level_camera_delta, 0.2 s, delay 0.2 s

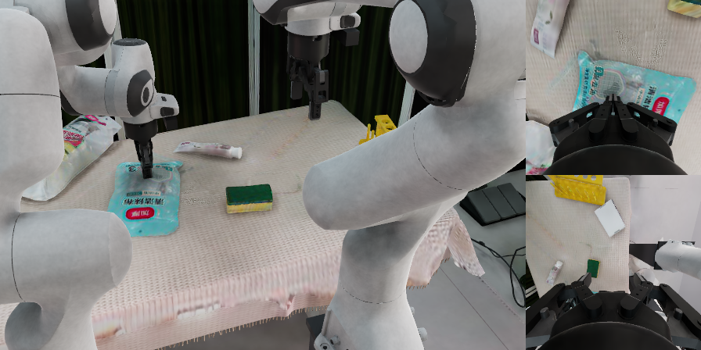R 86 532 992, 0 100 -2, 33 -2 -95, 85. L -273 795 1145, 0 100 0, 30 0 -95, 1. Camera 836, 0 57 82, 100 -1 0

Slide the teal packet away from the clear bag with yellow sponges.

L496506488500500500499
